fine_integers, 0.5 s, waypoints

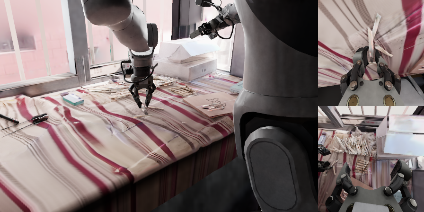R 459 -243 224, 82 13 -56, 14 -99 -3, 121. L 414 88 18, 0 -1 -100, -40 -91 1, 17. Camera -286 621 397, 69 -60 -40, -65 -76 1
45925,-24266,22430,-26903,-1635,-14342,12060,41372,8828,1776,30659,-6479,-1,1675

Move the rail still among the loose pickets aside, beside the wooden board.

45925,-24266,22430,-26903,-1635,-14342,12060,41384,8963,939,30712,-6518,3,1479
